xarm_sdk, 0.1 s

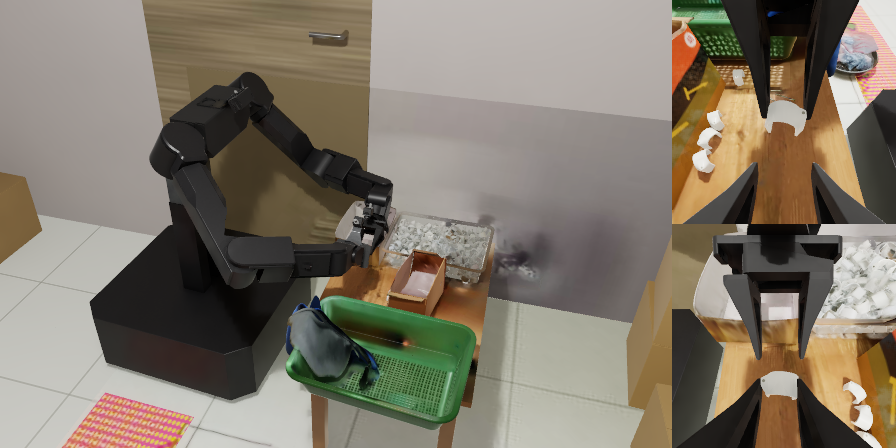R 469 -38 124, 1 82 -57, 100 -1 -1, 27. L 469 12 102, 1 -82 -57, -100 -1 0, 40. Camera 911 -1466 1249, -28 78 -56, 94 34 0
right.set_servo_cartesian([469.1, -38.2, 124.3, -179.4, -55.5, 88.7])
right.set_gripper_position(227)
left.set_servo_cartesian([469.4, 12.2, 101.7, 180.0, -55.1, -89.5])
left.set_gripper_position(341)

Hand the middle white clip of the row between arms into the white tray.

right.set_servo_cartesian([469.2, -36.0, 121.6, -179.6, -55.0, 89.3])
right.set_gripper_position(188)
left.set_servo_cartesian([471.4, 5.5, 103.7, 180.4, -55.0, -89.8])
left.set_gripper_position(342)
